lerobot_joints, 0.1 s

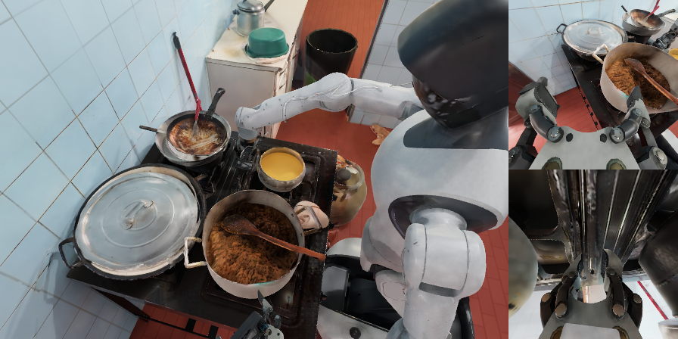R joints 4 -79 -33 -37 -39 -57 26, 588 -179 33, 13 1 -99, 98 17 12, 31. L joints 96 -72 -147 -117 14 -49 -71, 356 445 269, 88 -38 -28, -39 -92 3, 121. Camera 271 562 988, 21 -58 -79, -94 -34 0
{"right_j1.pos": 4.4, "right_j2.pos": -79.3, "right_j3.pos": -32.8, "right_j4.pos": -37.3, "right_j5.pos": -39.2, "right_j6.pos": -56.5, "right_j7.pos": 26.5, "right_grip.pos": 26, "left_j1.pos": 96.4, "left_j2.pos": -71.6, "left_j3.pos": -146.8, "left_j4.pos": -116.7, "left_j5.pos": 13.7, "left_j6.pos": -48.8, "left_j7.pos": -71.1, "left_grip.pos": 100}

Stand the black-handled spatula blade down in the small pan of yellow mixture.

{"right_j1.pos": 3.6, "right_j2.pos": -79.9, "right_j3.pos": -33.0, "right_j4.pos": -36.4, "right_j5.pos": -39.7, "right_j6.pos": -56.6, "right_j7.pos": 25.8, "right_grip.pos": 27, "left_j1.pos": 96.4, "left_j2.pos": -71.6, "left_j3.pos": -146.8, "left_j4.pos": -116.7, "left_j5.pos": 13.7, "left_j6.pos": -48.8, "left_j7.pos": -71.1, "left_grip.pos": 100}
